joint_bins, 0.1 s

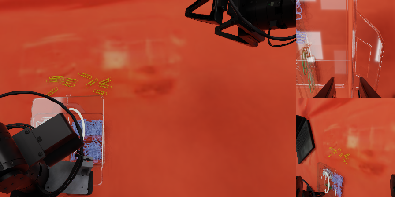R joints 9 93 73 -38 -42 22, 369 -136 199, 28 73 -63, 12 -67 -73, 97. L joints -55 73 36 -52 0 34, 103 164 41, 1 -2 -100, -100 -2 -1, 27. Camera 3 -8 712, 38 -3 -92, -1 -100 3

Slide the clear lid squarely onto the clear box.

128 127 127 128 127 128 253 128 125 136 116 128 128 72
